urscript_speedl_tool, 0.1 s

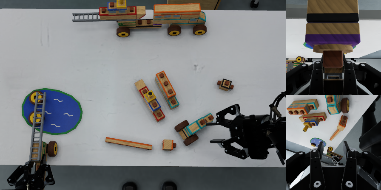R 192 789 105, -62 78 8, 22 27 -94, 46. L -332 931 39, -2 57 82, -100 0 -2, 32. Camera 1005, 0 97 26, 100 0 0

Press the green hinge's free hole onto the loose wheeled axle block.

speedl(in_tool([0.000, 0.000, 0.000, 0.00, 0.00, 0.00]), a=5) # right
rq_move(119) # right
speedl(in_tool([0.000, 0.000, 0.000, 0.00, 0.00, 0.00]), a=5) # left
rq_move(255) # left
